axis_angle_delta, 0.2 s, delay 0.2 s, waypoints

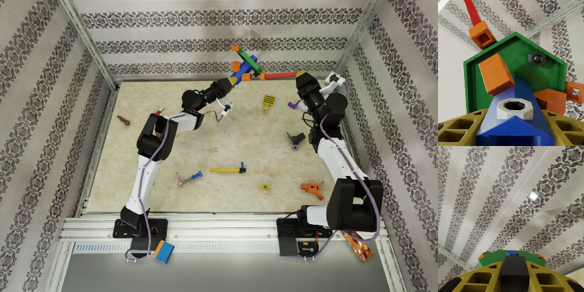R 428 -272 365, 94 31 15, 29 -46 -84, 16. L 503 -50 276, 33 -86 40, 66 -10 -75, 38. Camera -173 -11 966, 49 2 -87, 0 -100 -2

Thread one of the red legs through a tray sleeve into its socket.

right position: 0.3 0.8 -0.6; rotation: 0.70 -0.01 -0.71 1.4; gripper: 1.1
left position: 0.0 0.0 0.0; rotation: -0.93 0.29 0.22 0.5; gripper: 0.0
